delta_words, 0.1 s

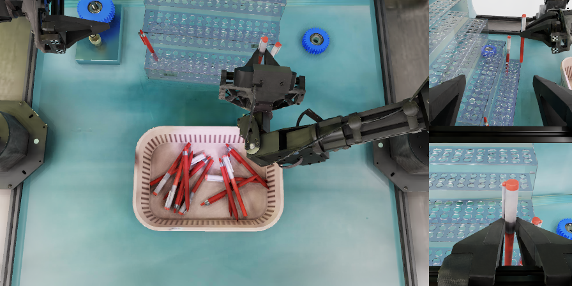R 103 613 308, 7 24 97, 100 -1 -8, 8. L -179 526 349, 99 14 8, 9 -1 -100, 64. Camera 793, 2 98 21, 100 -2 0

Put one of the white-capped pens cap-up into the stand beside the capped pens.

R right 1 down 7 away 13 tipaway 1 cw 1 tipleft 1 close 8 L right 0 tipaway 0
